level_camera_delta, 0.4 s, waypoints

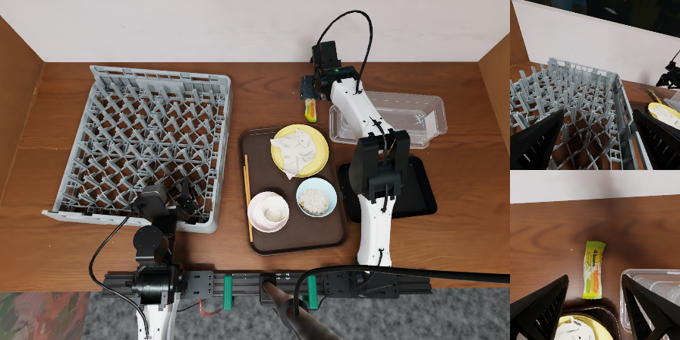R 202 801 566, 3 87 49, 100 0 -5, 68. L -209 720 229, -2 15 99, 98 -21 5, 91. Camera 900, 1 94 35, 100 -1 0

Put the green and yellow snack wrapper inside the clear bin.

R497520506491500502499 L500500500
